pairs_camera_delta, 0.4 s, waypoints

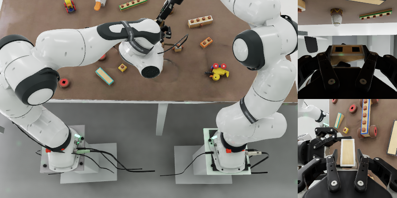R 42 -354 1170, -56 69 46, 7 -52 85, 49. L 34 -349 1180, 8 -73 68, -100 -8 3, 64. Camera 1153, 0 -36 -93

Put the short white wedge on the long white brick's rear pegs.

R: position x=-2 y=+0 z=-1 rotation rx=+0.0 ry=-0.2 rz=+0.2 grip=-39 | L: position x=+0 y=+0 z=+0 rotation rx=+0.3 ry=+0.0 rz=+0.3 grip=-40
